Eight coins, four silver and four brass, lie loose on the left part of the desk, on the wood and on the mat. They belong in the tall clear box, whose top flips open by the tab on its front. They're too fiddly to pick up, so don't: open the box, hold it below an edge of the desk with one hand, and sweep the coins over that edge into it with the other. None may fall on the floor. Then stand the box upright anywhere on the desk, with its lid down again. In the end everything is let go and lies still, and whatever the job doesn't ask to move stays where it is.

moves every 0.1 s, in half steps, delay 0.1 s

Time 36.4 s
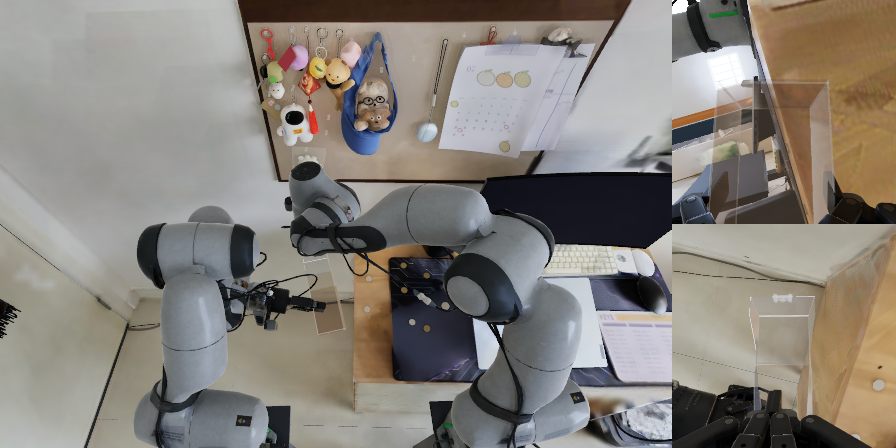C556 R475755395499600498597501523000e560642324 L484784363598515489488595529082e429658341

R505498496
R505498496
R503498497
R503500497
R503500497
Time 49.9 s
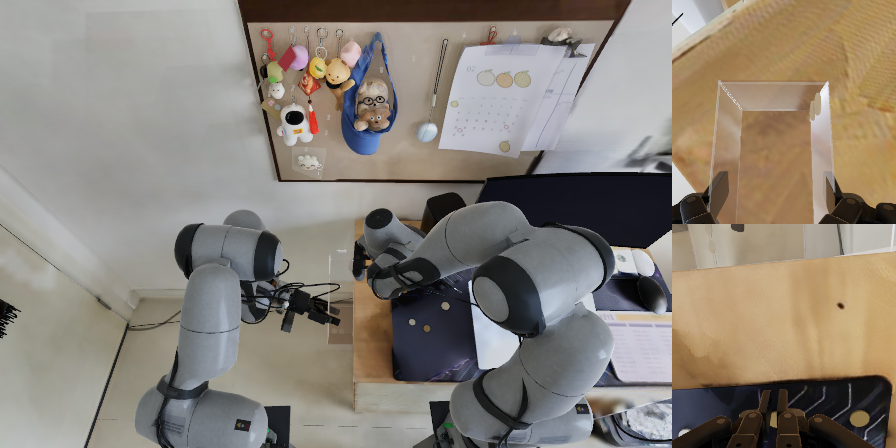C556 R536784382517598498509501600010e571634315 L495810364592529473498572569082e437675350

R560486482
R552488484
R546488484
R541490484
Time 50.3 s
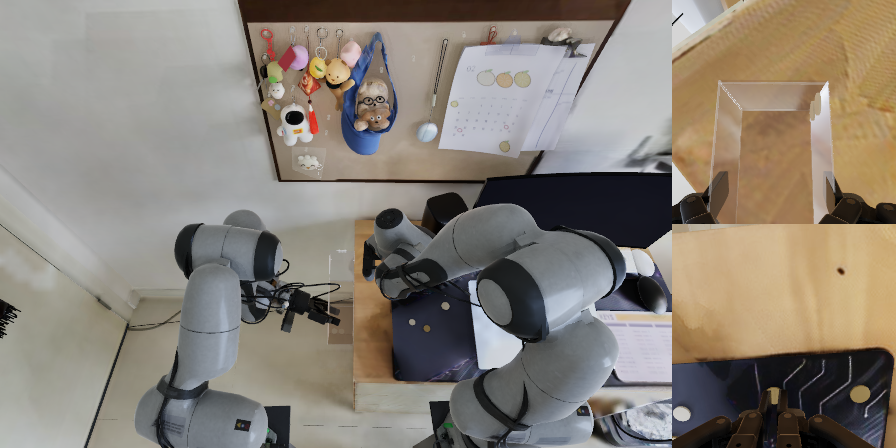C556 R541783382518598498509500600010e573633313 L495810364592529473498572569082e437675350

R538490483
R538490483
R538490483
R535488485
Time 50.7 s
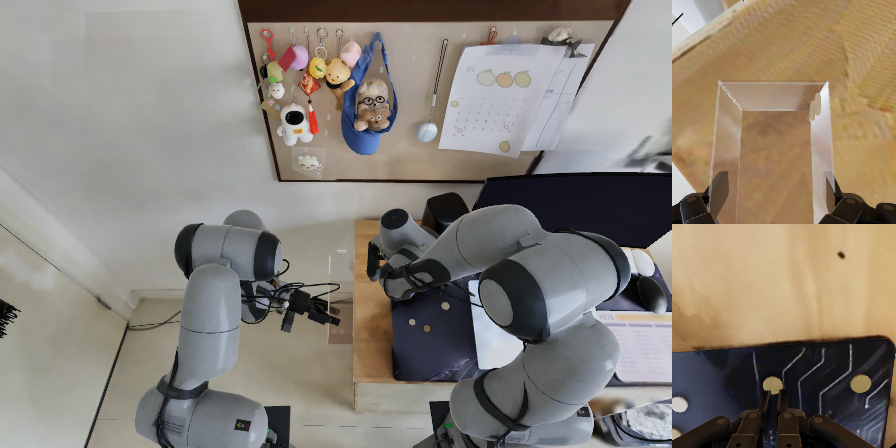C556 R544783382518598498509500600010e573633312 L495810364592529473498572569082e437675350

R528488485
R523488483
R520490485
R519490483
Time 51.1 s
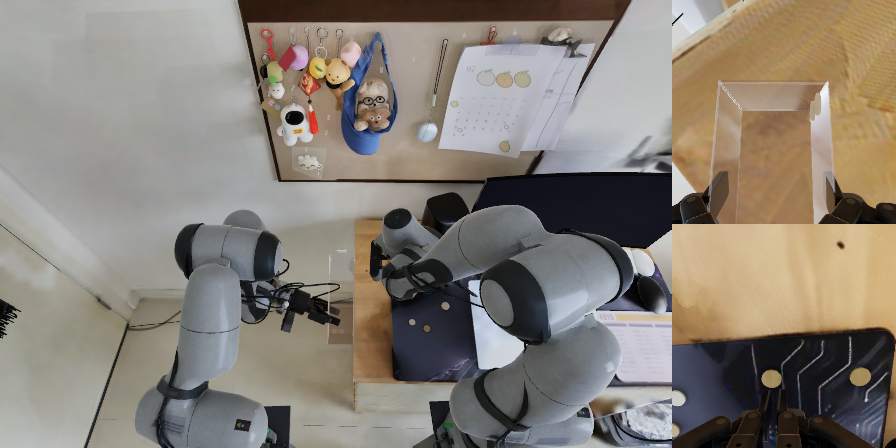C556 R545783382518598498509500600010e573633311 L495810364592529473498572569082e437675350

R519490483
R519490483
R520490485
R520490485
R516490486
R512490488
R510492489
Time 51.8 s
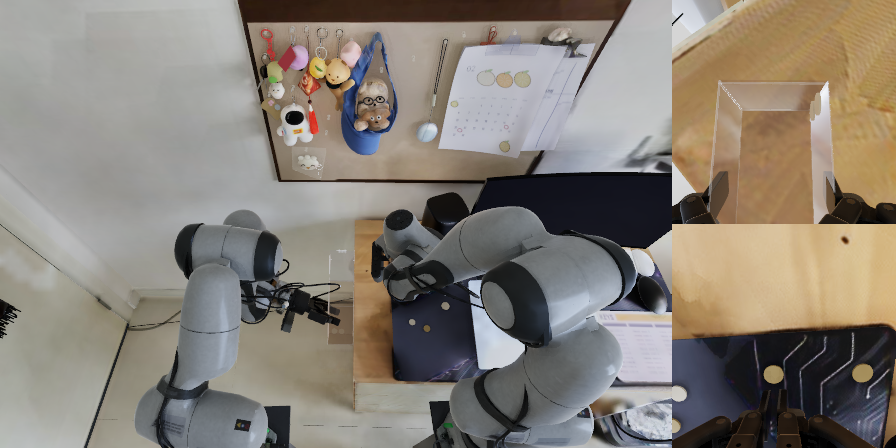C556 R547783381518598499508500600010e573632310 L495810364592529473498572569082e437675350

R509494490
R507496490
R505496491
R504496494
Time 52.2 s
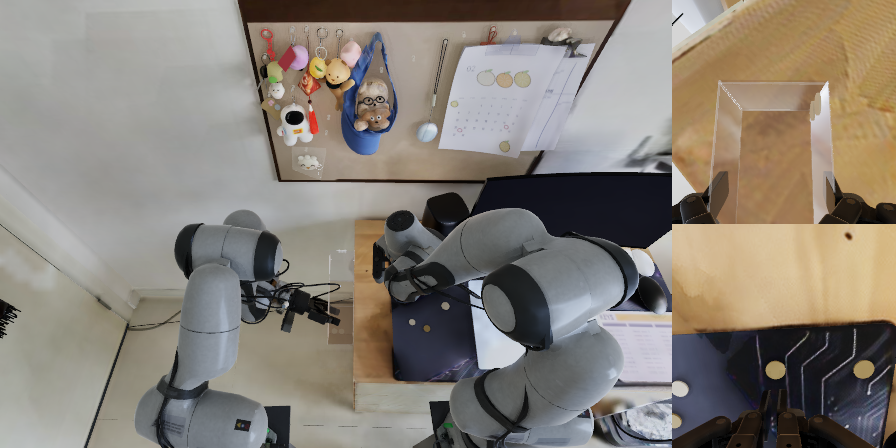C556 R548782381518598499507500600010e573632309 L495810364592529473498572569082e437675350

R502496495
R498496496
R498498496
hold
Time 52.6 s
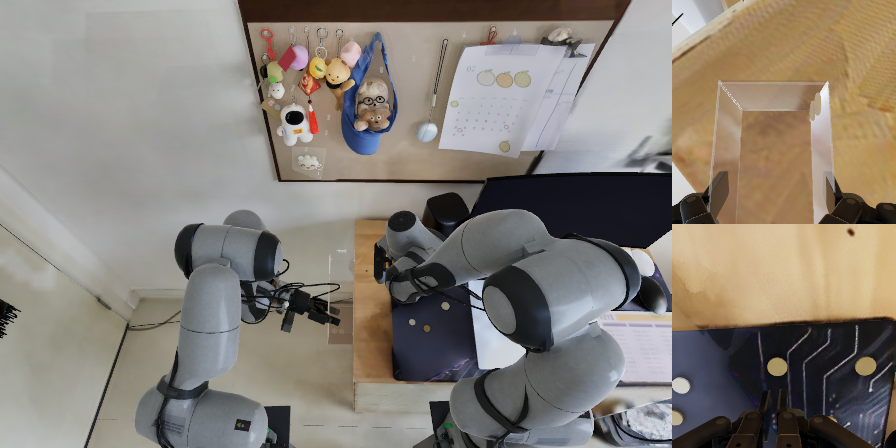C556 R548782380518598499507500600010e573631308 L495810364592529473498572569082e437675350

hold
hold
hold
hold
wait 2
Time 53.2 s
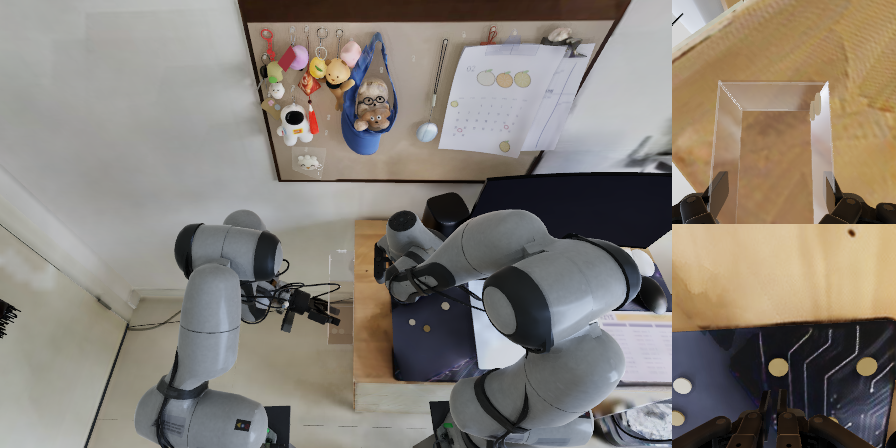C556 R548782380518598499507500600010e573631308 L495810364592529473498572569082e437675350

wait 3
R490510502
R483520505
R481532506
R483544505
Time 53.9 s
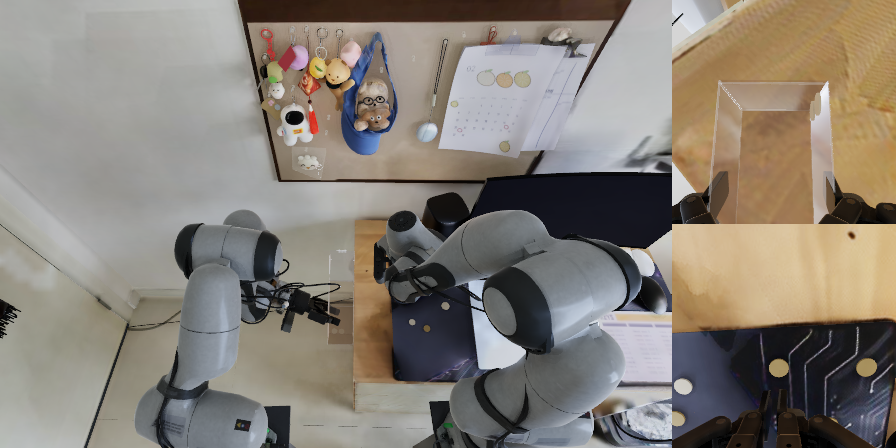C556 R547782380517598499507500600010e573631309 L495810364592529473498572569082e437675350

R485550506
R487552506
R490548507
R491544510
